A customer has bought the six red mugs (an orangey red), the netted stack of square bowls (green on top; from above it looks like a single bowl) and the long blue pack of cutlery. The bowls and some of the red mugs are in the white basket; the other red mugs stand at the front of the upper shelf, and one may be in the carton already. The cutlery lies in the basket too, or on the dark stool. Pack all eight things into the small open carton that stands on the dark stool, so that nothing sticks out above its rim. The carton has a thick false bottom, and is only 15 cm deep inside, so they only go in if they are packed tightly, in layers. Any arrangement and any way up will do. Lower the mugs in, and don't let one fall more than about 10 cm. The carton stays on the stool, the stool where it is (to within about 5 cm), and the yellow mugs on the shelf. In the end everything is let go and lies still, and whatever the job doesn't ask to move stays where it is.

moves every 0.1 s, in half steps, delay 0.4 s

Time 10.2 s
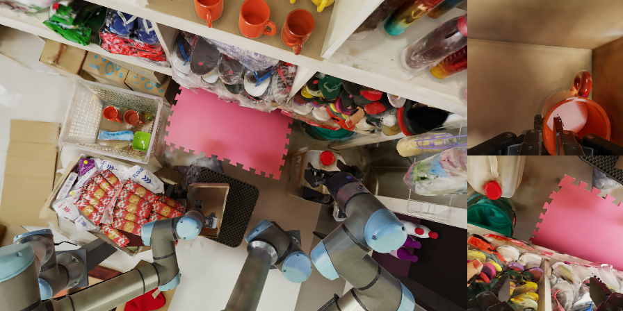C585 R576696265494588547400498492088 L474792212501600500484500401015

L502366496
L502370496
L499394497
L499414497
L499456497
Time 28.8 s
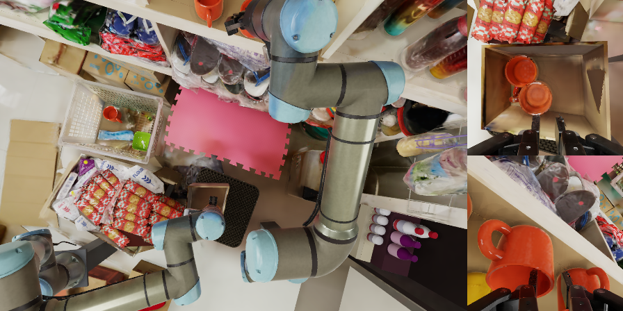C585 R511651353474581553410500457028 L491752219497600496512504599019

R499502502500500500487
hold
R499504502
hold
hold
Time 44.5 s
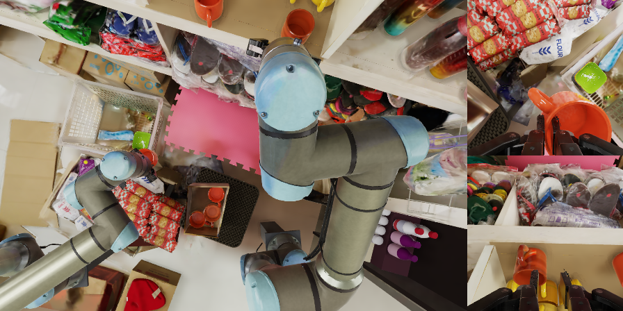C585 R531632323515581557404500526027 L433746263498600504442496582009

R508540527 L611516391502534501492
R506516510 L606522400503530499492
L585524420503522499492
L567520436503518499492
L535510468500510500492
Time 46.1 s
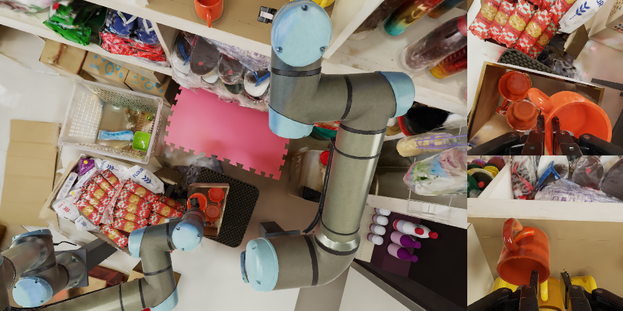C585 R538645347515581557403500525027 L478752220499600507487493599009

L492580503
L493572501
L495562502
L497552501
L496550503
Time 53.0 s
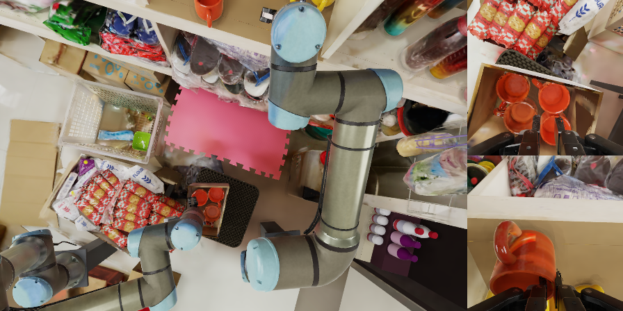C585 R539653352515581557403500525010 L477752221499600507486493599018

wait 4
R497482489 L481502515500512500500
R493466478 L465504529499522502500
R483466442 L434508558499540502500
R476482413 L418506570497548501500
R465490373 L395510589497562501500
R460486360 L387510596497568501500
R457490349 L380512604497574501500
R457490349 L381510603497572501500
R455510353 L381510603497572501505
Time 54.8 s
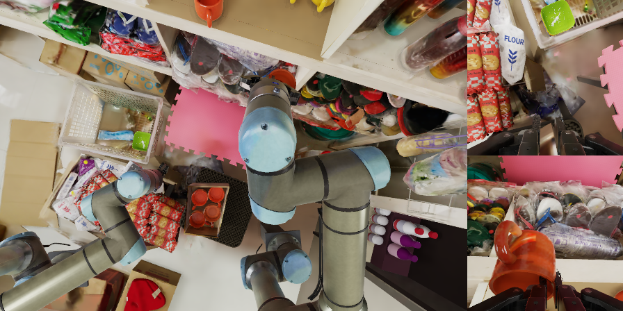C585 R526649309515581557403500525009 L439756254501600504563496578021

R452622405501496498491 L381516603499574502500
R452622405501494498491 L384520602497574501500
R450622406 L396538592497574501500
R450620406501496498491 L407556582497574501500
R452622407 L431594559499546502500
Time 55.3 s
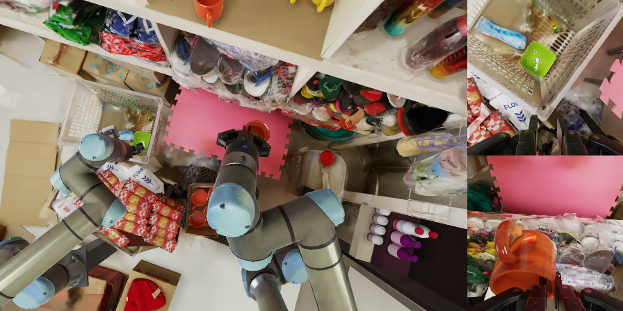C585 R516669286515581557403501524009 L414759275501600502593499537024

R453624408502496496491 L446620546499520502500
R452626410 L471648521
R452626410501496498491 L484656510
R453626412 L496658500
R455632413501496498491 L497656501
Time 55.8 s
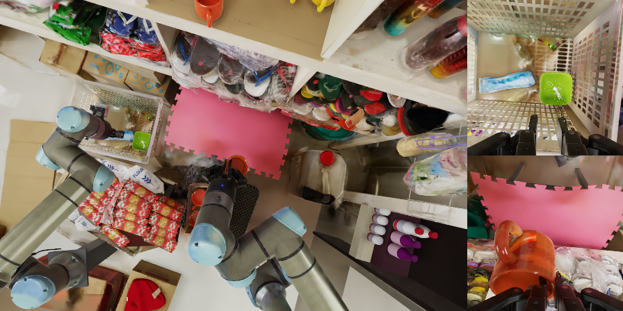C585 R503700263514580558402503520009 L391772295500600500598500483024

R458624421 L496640498
R460618425501496498491 L497628496
R469592443 L497602496
R475574453 L498586499
R487536477 L498546499
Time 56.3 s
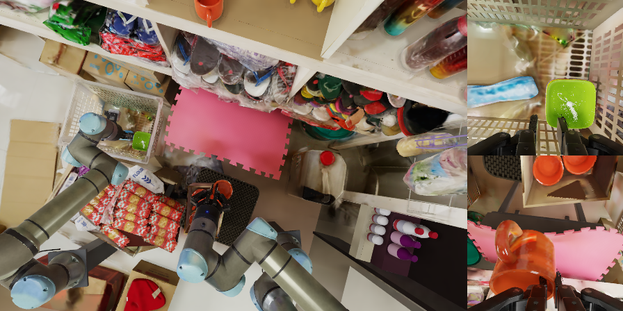C585 R493729243514580559402504518009 L389806298500600500598500483024

R495516488 L498522499
hold
hold
hold
hold
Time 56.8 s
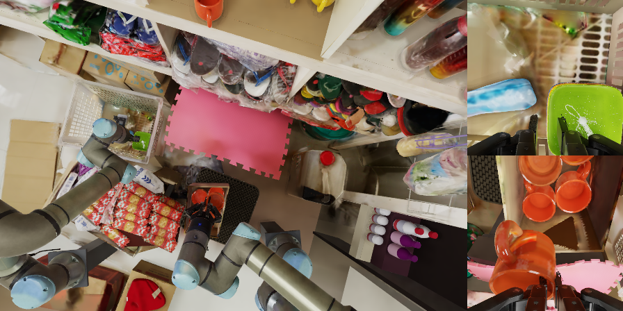C585 R487747232513580559401504516009 L389825298499600500598500483024

R494520499501496503491
R487544500503492508491
R488564501501494507491
R495564502
R501562503
R502562501
R500564500
R500566500
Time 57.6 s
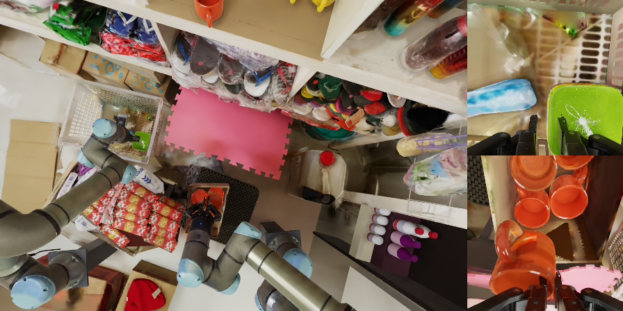C585 R485754232508579560401501513009 L389825298500600500598500483024

R503560504
R508554506
R511540508
R512534506
R507518504
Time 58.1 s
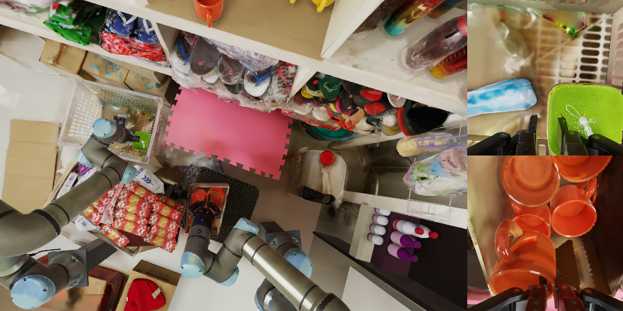C585 R486768233509580560401501513009 L389825298499600500598500483024

R504510502
hold
hold
R500500500500500500514
R500500500500500500509
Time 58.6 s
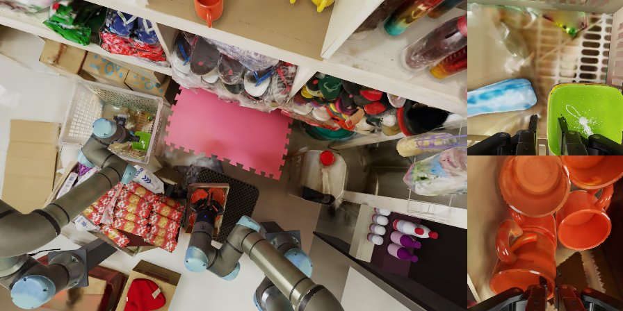C585 R488775234509580560401501513009 L389825298499600500598500483024

R500500500500500500509
hold
hold
hold
hold
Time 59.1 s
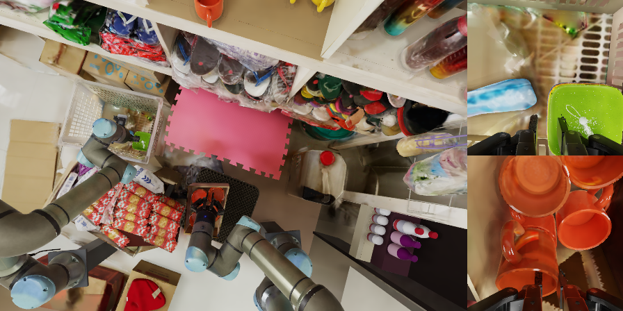C585 R488775234509580560401501513019 L389825298499600500598500483024

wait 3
R500482500
R500464500
R500444500
R500438500
R498424499
R498414499
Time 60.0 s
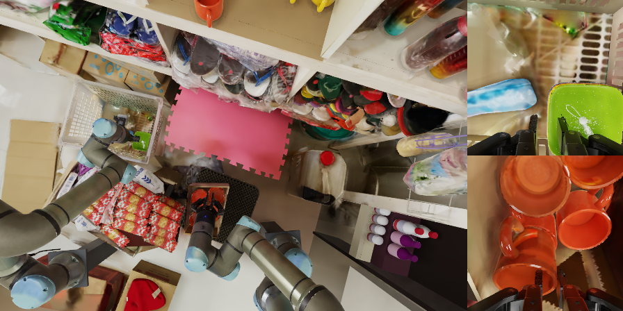C585 R488774234509580560401501513018 L389825298499600500598500483024

R498418499
R501432498
R501462498
R500482500
hold
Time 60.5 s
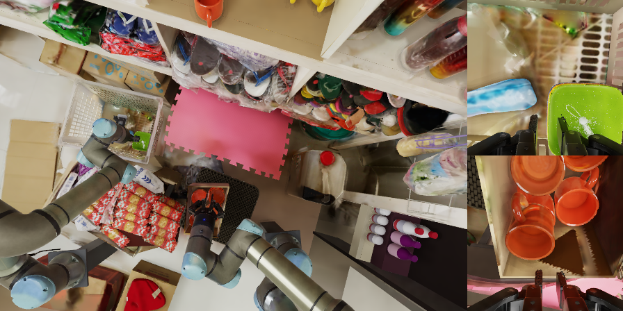C585 R488758234509580560401501513018 L389825298499600500598500483024

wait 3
R499480511502496501500
R499462524502492501500
R498430546502486501500
R498412560502482501500
R499388576502476501500
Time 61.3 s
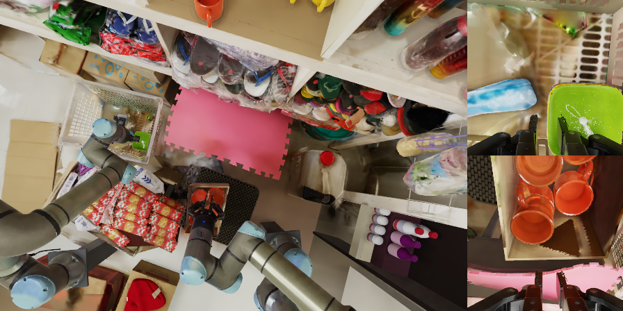C585 R488751234509580560401501513018 L389825298499600500598500483024

R498378582504474502500
R499370588504474502500
R498370587504474502500
R499370588502474501500
R498370587503474499500
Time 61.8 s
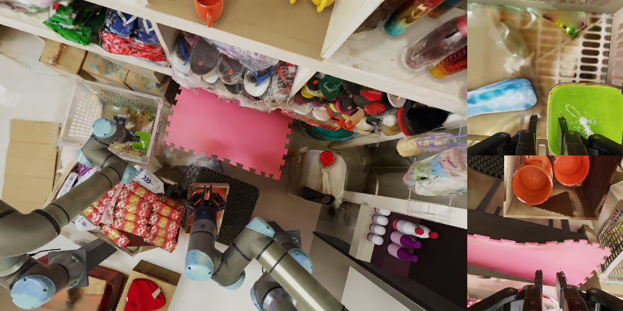C585 R487734246500579562400500500018 L389825298499600500598500483024

R499368588504474500504
R498370587504474502500
R499372588504474502505
R499372588502474501500
R499374588502472501500
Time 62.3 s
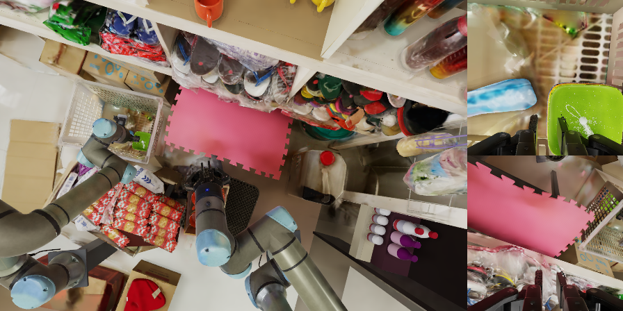C585 R487704266487577562402500480018 L389825298499600500598500483024

R498372589502472501500
R497374589504474502500
R497372589504474502500
R498372587502474501500
R499372588502472501500
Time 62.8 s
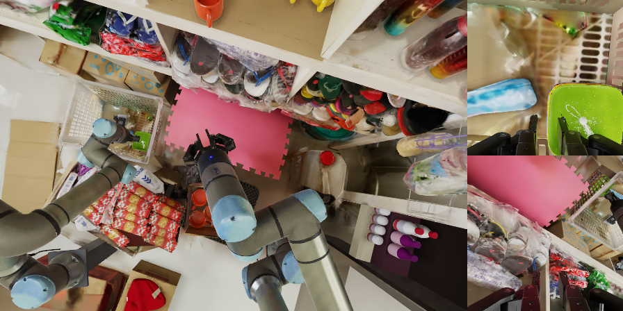C585 R486675285473575560409499460023 L389825298499600500598500483024

R505384599502472501500
R509396613504470502500
R519432632502476501500
R527458643502482501500
R535498649500488500505
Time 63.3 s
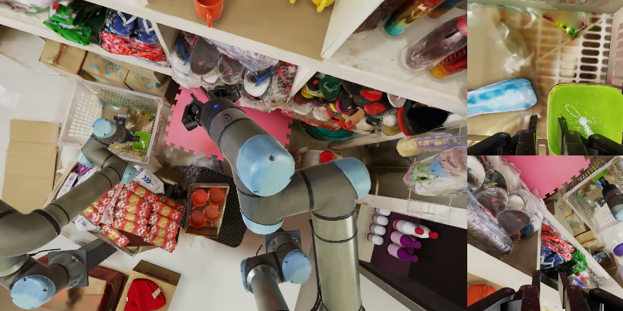C585 R486645305460574555419500441023 L389825298499600500598500483024

R538514648502488501505
R520540630499490502500
R503550612499492502500
R479558575
R470556552
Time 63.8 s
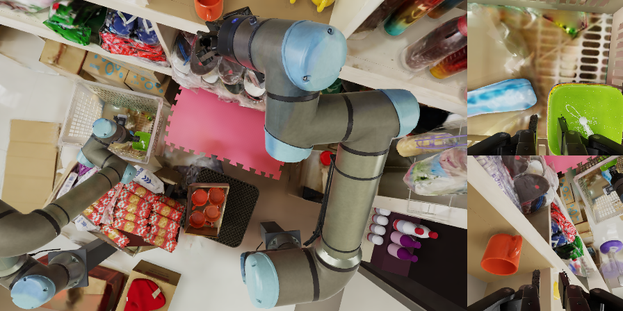C585 R491633335451572549429501429026 L389825298499600500598500483024

R475536521
R488516510
hold
hold
hold
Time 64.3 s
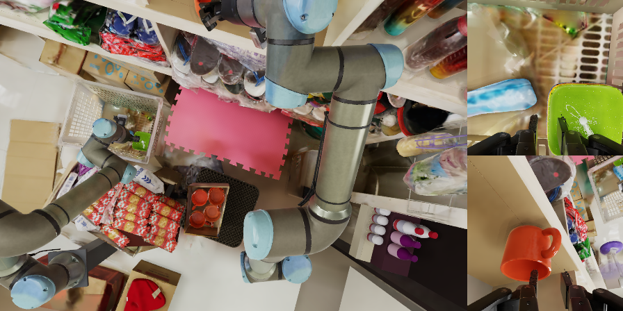C585 R490643354449572547433500426028 L389825298499600500598500483024

hold
R491512509
R483520516
R475528521
R478528520
R478530520
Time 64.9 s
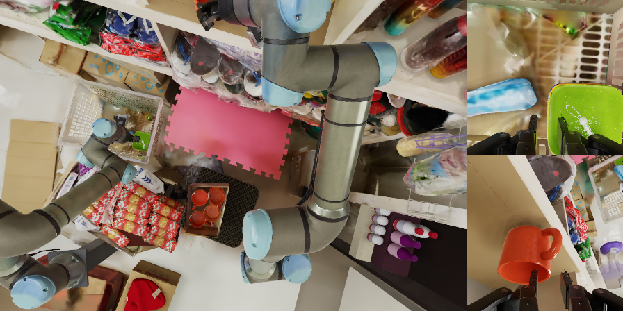C585 R489644355449572547433500426028 L389825298499600500598500483024

R478530520
R485520512
R493510505
R500502500500500500472
R500500500500500500472
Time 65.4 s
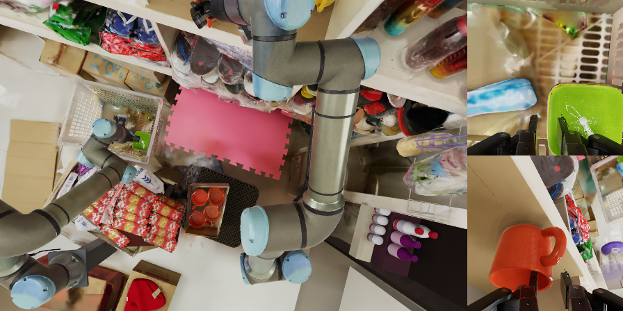C585 R485650359449572547433500426028 L389825298499600500598500483024

R500498500500500500473
R498498499500500500488
R500500500500500500488
R500500500500500500488
hold
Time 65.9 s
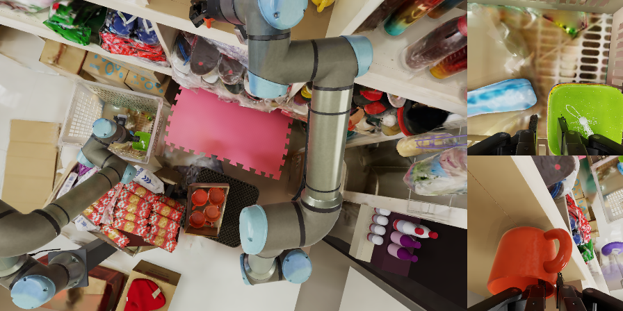C585 R483652360449572546433500426012 L389825298499600500598500483024

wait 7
R497482489
R494466481
R484468449
R474486424
R465494385
R463484368
R462494356
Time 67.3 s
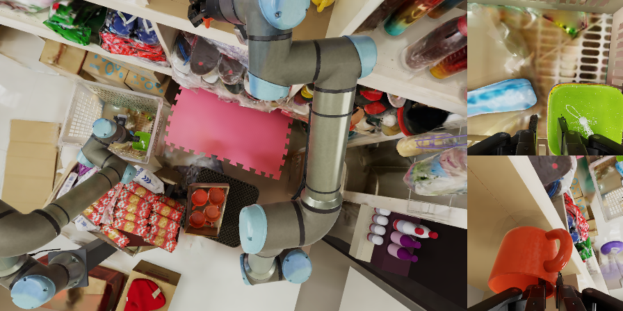C585 R483648358449572547433500426011 L389825298499600500598500483024

R462498356
R468520357503494499490
R475538358503486499490
R489568366503476499490
R495584371503470499490
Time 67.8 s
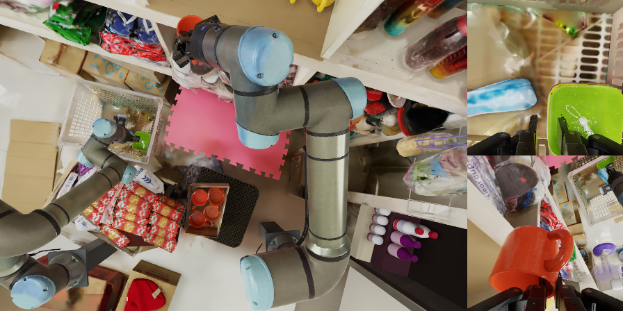C585 R476647335449572546433499426010 L389825298499600500598500483024

R502600379503466499490
R505602383504466500490
R506604384504466500490
R507604382504466500490
R506602384503466499490
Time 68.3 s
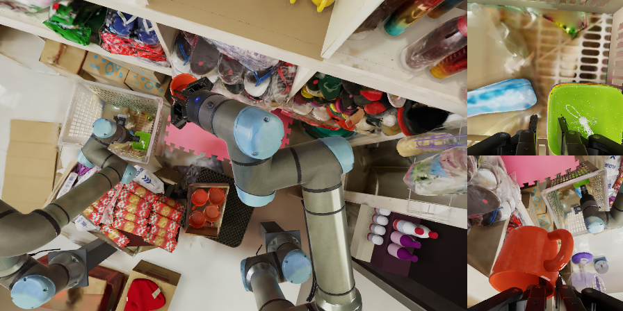C585 R471660302443572539445501417010 L389825298499600500598500483024

R506604384503466499490
R506606384503468499490
R506608384503468499490
R507608387503466499490
R506610388503466499490
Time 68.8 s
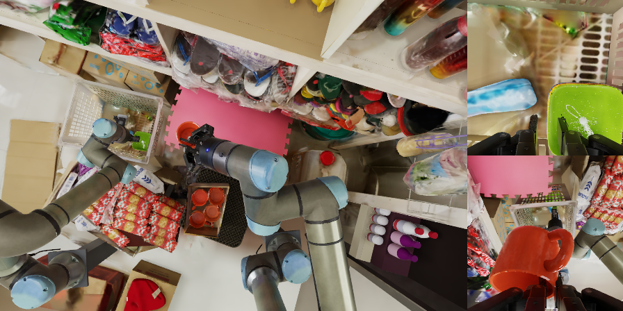C585 R472684276434572524469503405010 L389825298499600500598500483024

R506614393503470499490
R504618396502476501490
R504622401502478501490
R505624403502478501490
R505616412503480499490
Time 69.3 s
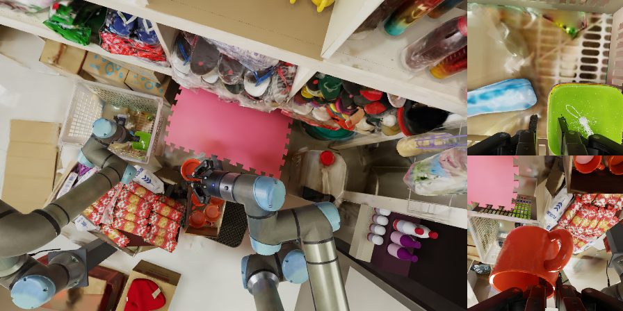C585 R474709250431572508494505400010 L389825298499600500598500483024

R503608420503482499490
R501586437500488500490
R502570449500490500490
R500536473
R500516487
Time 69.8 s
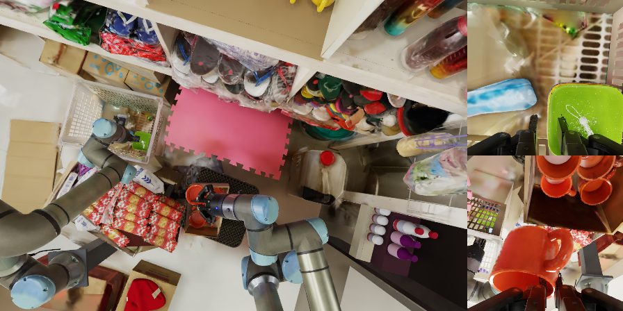C585 R475736229430572497511506401010 L389825298499600500598500483024

hold
hold
R497524496509498496490
R494548490517496489490
R491566491514498490490
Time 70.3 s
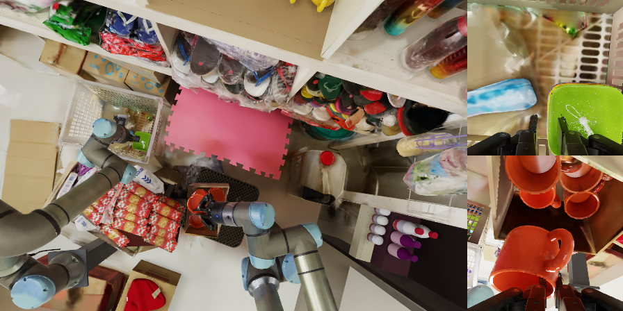C585 R475747221431572493517507402010 L389825298499600500598500483024

R492566494505500494490
R496564500
R496564500
R499566502
R500568500
R502560505
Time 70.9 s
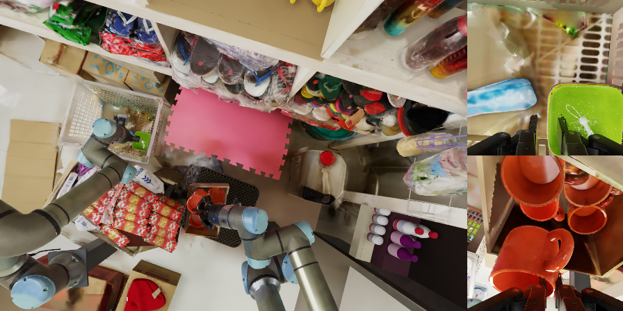C585 R474757220434575498518513403010 L389825298499600500598500483024

R500552513
R500538518
R498532517
R499516511
R500508504
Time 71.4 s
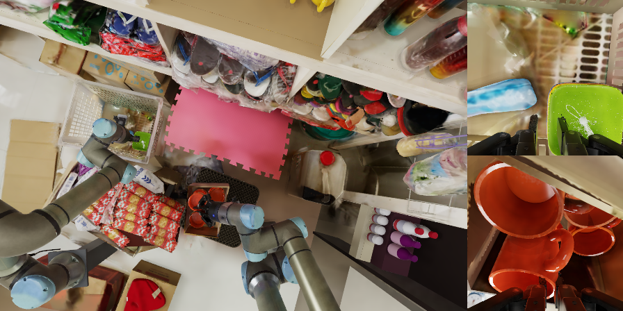C585 R473771220435576498519513403010 L389825298499600500598500483024

hold
hold
R500500500499500502514
R500500500500500500509
R501500498500500500509
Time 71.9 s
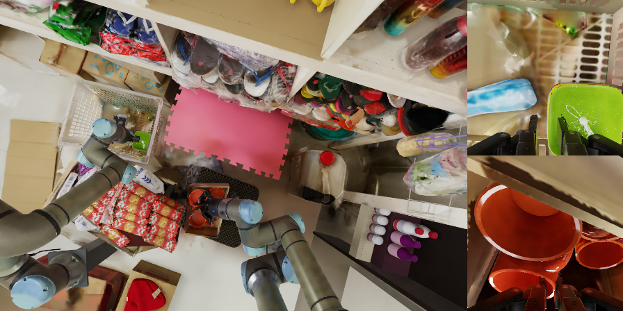C585 R473776223435576498518513403010 L389825298499600500598500483024

hold
hold
hold
hold
hold
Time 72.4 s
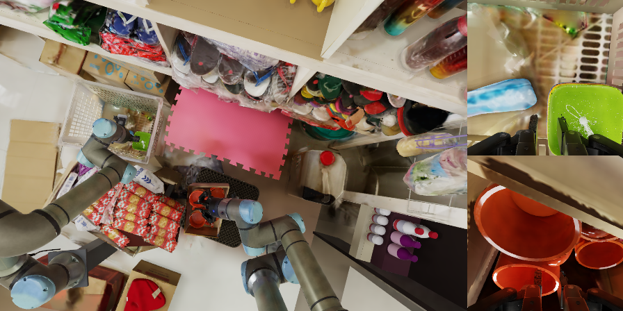C585 R473776223435576498518513403019 L389825298499600500598500483024

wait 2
R500482500
R500464500
R499442502
R499436502
R500420500
R500410500
R500414500
R499428502
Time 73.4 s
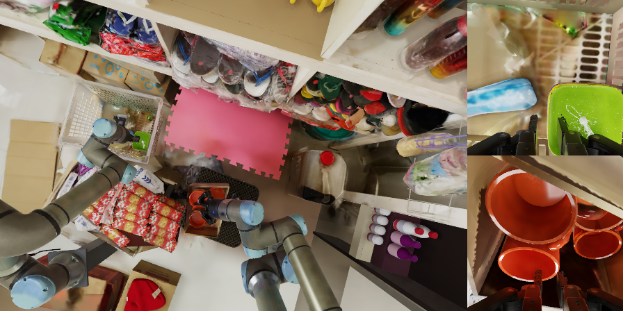C585 R473770223435576497518512403019 L389825298499600500598500483024

R500460500
R500482500
hold
hold
hold
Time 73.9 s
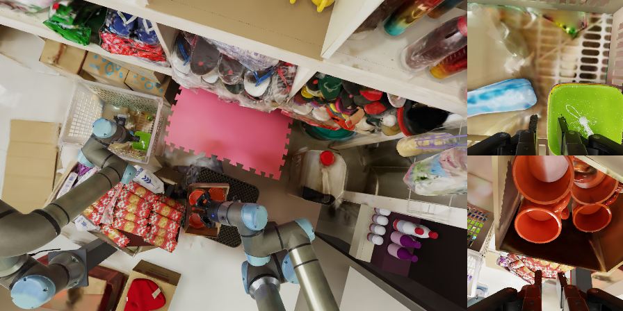C585 R473753223435576497519513403019 L389825298499600500598500483024

hold
L501514498
L504530497501502498500
L504544497
L504546497
L501530498
L500512500
L502500501500500500476
L502500501500500500476
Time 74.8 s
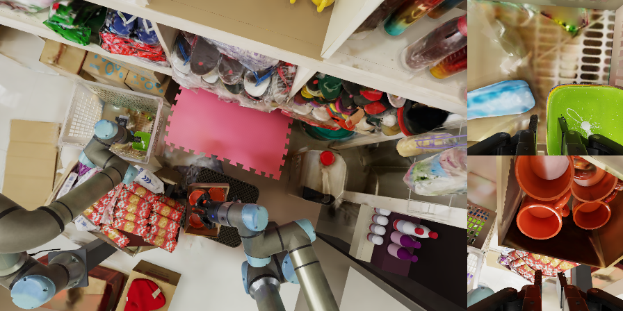C585 R473751223435576498519513403019 L389830297500600500598500482024

L502500501500500500477
L500500500500500500494
hold
hold
hold
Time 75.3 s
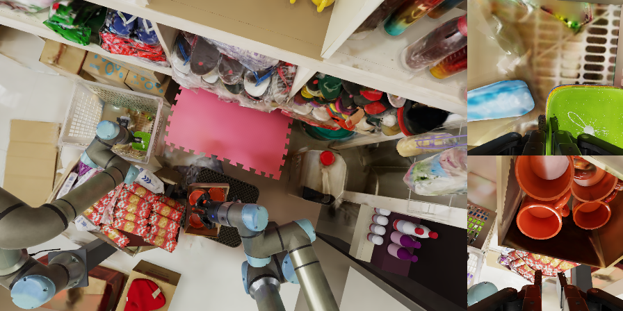C585 R473751223435576498518513403019 L389833297500600500598500482005

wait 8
R518482505 L496478498
R537466508 L495458497
R571442515 L493424496
R592434519 L496408500
R622436525 L495378502
R636446526 L495360504
R648456528 L496342507
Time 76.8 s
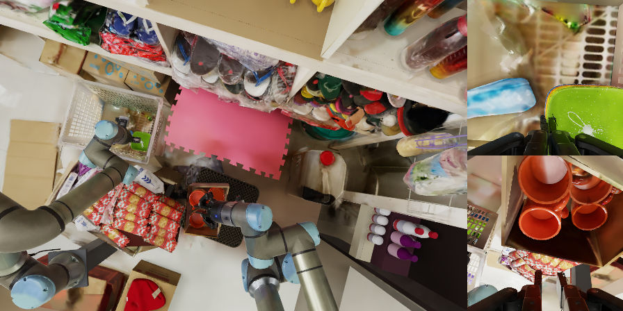C585 R478748223435576497519512403019 L388829297500600500598500482003

R650456529 L497338510
R652458529 L497338510
R650458529 L497336510
R640464526 L499338506
R629466525 L503336504
